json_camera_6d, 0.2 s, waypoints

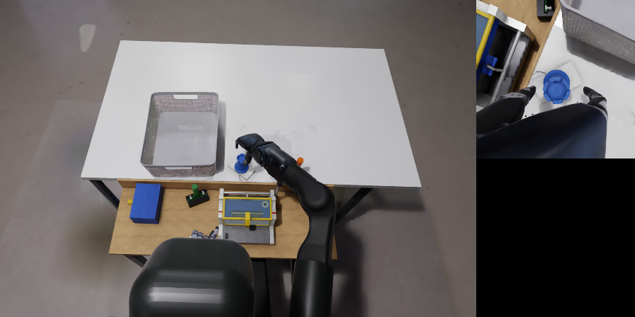R 11 -10 1173, -30 56 77, -39 -81 44, 63, tips -18 84 169, -18 163 179, -22 93 113, -40 97 114, -58 100 109. L -79 247 1071, 38 -62 69, 41 -56 -73, 27, tips -11 109 156, -12 161 164, 3 107 105, 22 112 108, 41 115 108. Camera 1141, 2 -48 -88
{"right": {"position": [0.011, -0.010, 1.173], "rotation": [-0.872, 0.171, -0.459, -0.390, -0.809, 0.439], "gripper": 0.063, "thumb": [-0.018, 0.084, 0.169], "index": [-0.018, 0.163, 0.179], "middle": [-0.022, 0.093, 0.113], "ring": [-0.040, 0.097, 0.114], "little": [-0.058, 0.100, 0.109]}, "left": {"position": [-0.079, 0.247, 1.071], "rotation": [-0.833, -0.552, -0.043, 0.405, -0.556, -0.726], "gripper": 0.027, "thumb": [-0.011, 0.109, 0.156], "index": [-0.012, 0.161, 0.164], "middle": [0.003, 0.107, 0.105], "ring": [0.022, 0.112, 0.108], "little": [0.041, 0.115, 0.108]}}

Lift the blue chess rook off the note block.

{"right": {"position": [0.030, -0.017, 1.176], "rotation": [-0.898, 0.120, -0.422, -0.322, -0.835, 0.447], "gripper": 0.069, "thumb": [-0.018, 0.085, 0.169], "index": [-0.018, 0.162, 0.179], "middle": [-0.022, 0.093, 0.113], "ring": [-0.040, 0.097, 0.114], "little": [-0.058, 0.100, 0.109]}, "left": {"position": [-0.079, 0.247, 1.071], "rotation": [-0.834, -0.550, -0.043, 0.404, -0.556, -0.726], "gripper": 0.031, "thumb": [-0.011, 0.110, 0.156], "index": [-0.012, 0.160, 0.164], "middle": [0.003, 0.107, 0.105], "ring": [0.022, 0.112, 0.108], "little": [0.041, 0.115, 0.108]}}
